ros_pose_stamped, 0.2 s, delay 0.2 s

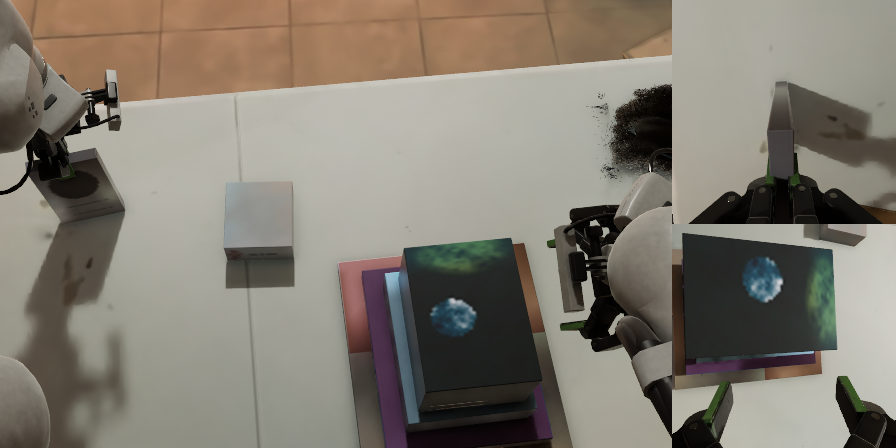R 425 -237 265, 23 40 -89, 97 2 26, 90. L 708 372 147, 0 0 -100, -99 -15 0, 13. Camera 127 47 1104, 43 -4 -90, -9 -100 0
right_pose: {position: {x: 0.4253, y: -0.2372, z: 0.2650}, orientation: {x: -0.662, y: -0.711, z: -0.231, w: 0.054}}
right_gripper: {position: 0.0904}
left_pose: {position: {x: 0.7079, y: 0.3719, z: 0.1474}, orientation: {x: 0.757, y: -0.654, z: 0.000, w: 0.003}}
left_gripper: {position: 0.0130}

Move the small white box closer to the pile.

left_pose: {position: {x: 0.7087, y: 0.3722, z: 0.1679}, orientation: {x: 0.757, y: -0.654, z: 0.001, w: 0.002}}
left_gripper: {position: 0.0000}
